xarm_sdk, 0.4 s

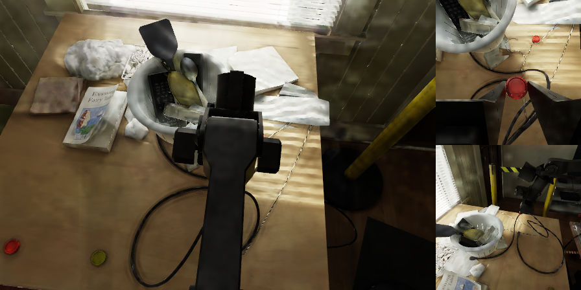R 443 21 214, 41 8 -91, 3 -100 -7, 27. Camera 152 2 765, 49 6 -87, 12 -99 0
arm.set_servo_cartesian([442.6, 21.1, 213.6, -175.5, -24.1, -0.4])
arm.set_gripper_position(271)

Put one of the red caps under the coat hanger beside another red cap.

arm.set_servo_cartesian([446.3, 161.1, 157.8, -176.8, -27.8, 17.7])
arm.set_gripper_position(221)
